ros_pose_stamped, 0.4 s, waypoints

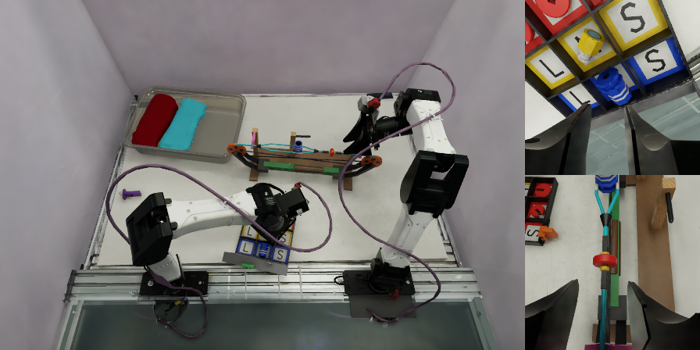R 363 -221 210, 8 92 -39, 99 -13 -9, 43. L 121 20 90, 19 -13 -97, -70 -72 -5, 29. Camera -172 23 944, 51 2 -86, 0 -100 -2
right_pose: {position: {x: 0.3631, y: -0.2213, z: 0.2103}, orientation: {x: -0.643, y: -0.531, z: -0.388, w: 0.394}}
right_gripper: {position: 0.0428}
left_pose: {position: {x: 0.1205, y: 0.0205, z: 0.0904}, orientation: {x: 0.919, y: -0.376, z: 0.115, w: 0.022}}
left_gripper: {position: 0.0291}

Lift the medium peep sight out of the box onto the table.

right_pose: {position: {x: 0.3631, y: -0.2213, z: 0.2104}, orientation: {x: -0.642, y: -0.531, z: -0.388, w: 0.393}}
right_gripper: {position: 0.0436}
left_pose: {position: {x: 0.0928, y: 0.0366, z: 0.0724}, orientation: {x: 0.977, y: -0.103, z: 0.188, w: 0.021}}
left_gripper: {position: 0.0288}
